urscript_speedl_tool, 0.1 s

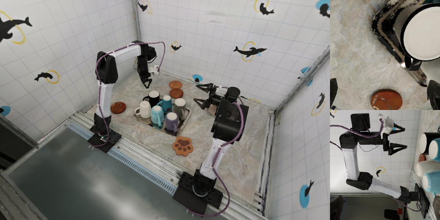R 176 548 620, -87 0 50, -1 100 -1, 96. L -134 622 810, 0 100 -1, 34 -1 -94, 95. Camera 783, 0 74 67, 100 0 0

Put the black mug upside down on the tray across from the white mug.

speedl(in_tool([0.000, 0.000, 0.000, 0.00, 0.00, 0.00]), a=5) # right
rq_move(0) # right
speedl(in_tool([-0.012, -0.027, -0.005, 0.04, 0.01, -0.03]), a=5) # left
rq_move(1) # left
